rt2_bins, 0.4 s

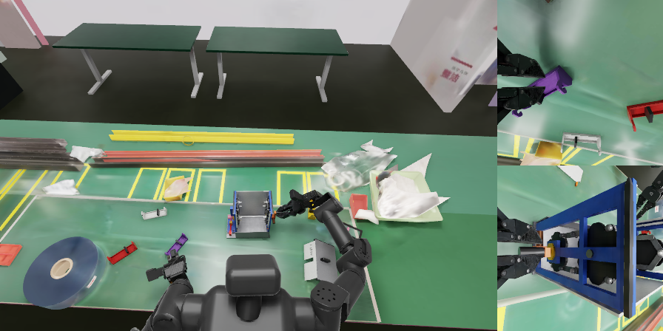R 538 -151 150, -4 71 -71, 100 6 0, 18. L 316 410 57, 55 34 -76, 70 32 64, 16. Camera -105 0 1324, 64 2 -77, 4 -100 1

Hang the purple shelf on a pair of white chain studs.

0 128 128 128 128 128 128 233 132 121 126 181 138 111 218
